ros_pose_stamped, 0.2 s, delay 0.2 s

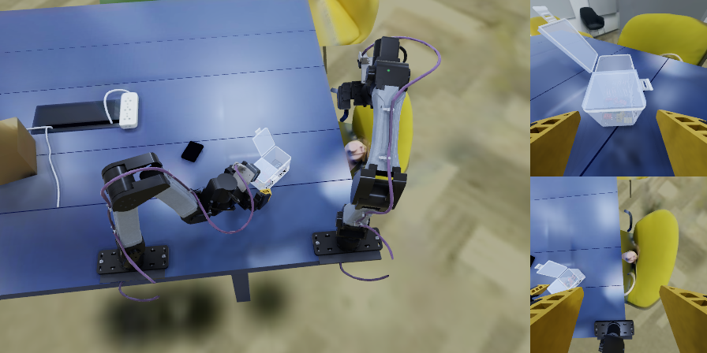R 275 -356 305, 48 0 -88, -2 -100 -1, 93. L 197 -56 61, 61 -69 -39, -76 -65 -2, 93. Camera -470 -26 1196, 51 -5 -86, -9 -100 0
right_pose: {position: {x: 0.2754, y: -0.3563, z: 0.3051}, orientation: {x: -0.969, y: 0.014, z: -0.246, w: 0.004}}
right_gripper: {position: 0.0930}
left_pose: {position: {x: 0.1967, y: -0.0564, z: 0.0609}, orientation: {x: 0.755, y: -0.354, z: 0.505, w: 0.222}}
left_gripper: {position: 0.0930}

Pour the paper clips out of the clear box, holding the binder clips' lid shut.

right_pose: {position: {x: 0.2753, y: -0.3563, z: 0.3052}, orientation: {x: -0.969, y: 0.014, z: -0.246, w: 0.004}}
left_pose: {position: {x: 0.2103, y: -0.0783, z: 0.0681}, orientation: {x: 0.753, y: -0.340, z: 0.516, w: 0.227}}
